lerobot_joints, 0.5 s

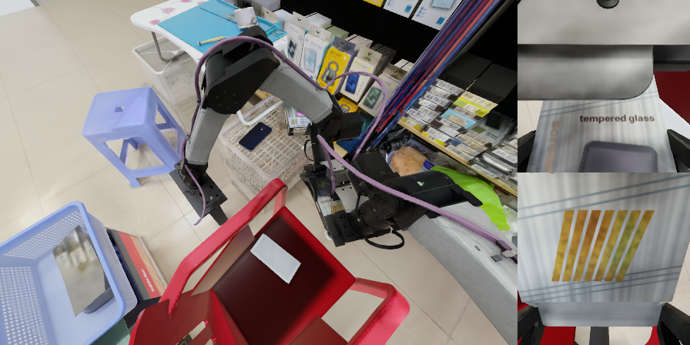R joints 62 131 117 -76 0 -1, 208 -7 556, 0 0 -100, 89 -46 0, 75. L joints -31 119 79 -48 58 85, 255 83 557, -41 -74 -53, -88 47 3, 80. Camera -20 62 1044, 30 36 -88, 76 -65 0
{"right_j1.pos": 62.2, "right_j2.pos": 131.2, "right_j3.pos": 117.4, "right_j4.pos": -76.4, "right_j5.pos": 0.0, "right_j6.pos": -0.6, "right_grip.pos": 84, "left_j1.pos": -30.7, "left_j2.pos": 118.6, "left_j3.pos": 79.0, "left_j4.pos": -47.7, "left_j5.pos": 57.7, "left_j6.pos": 84.9, "left_grip.pos": 90}

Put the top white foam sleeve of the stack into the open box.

{"right_j1.pos": 62.2, "right_j2.pos": 130.8, "right_j3.pos": 116.3, "right_j4.pos": -76.0, "right_j5.pos": 0.1, "right_j6.pos": -0.9, "right_grip.pos": 99, "left_j1.pos": -30.7, "left_j2.pos": 118.6, "left_j3.pos": 79.0, "left_j4.pos": -47.7, "left_j5.pos": 57.7, "left_j6.pos": 84.9, "left_grip.pos": 85}
